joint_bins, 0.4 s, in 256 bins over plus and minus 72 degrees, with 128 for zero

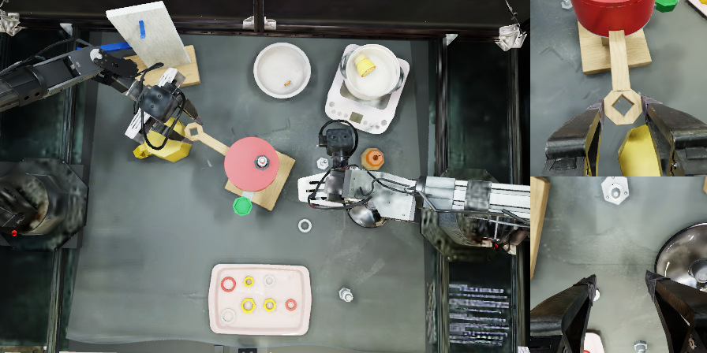R joints -8 1 34 0 54 80, 37 -162 62, 0 0 -100, 5 -100 0, 47. L joints 49 4 35 -61 58 116, 156 126 115, -39 -66 -64, -86 50 1, 36. Camera 3 -17 860, 9 -1 -100, 3 -100 1

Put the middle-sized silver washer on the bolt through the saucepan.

145 134 114 128 136 128 175 128 128 128 128 128 128 0
